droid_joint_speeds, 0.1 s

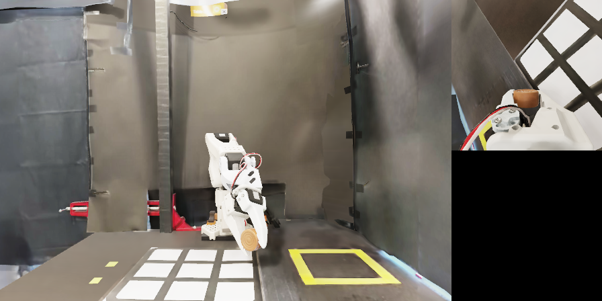R joints -15 -58 80 27 32, 174 49 44, 63 16 -76, -51 -66 -55, 29. Camera 616 35 193, -100 -6 -2, -6 100 -2

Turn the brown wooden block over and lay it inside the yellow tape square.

[-0.16, 0.15, -0.03, -0.11, 0.28, 1.00]
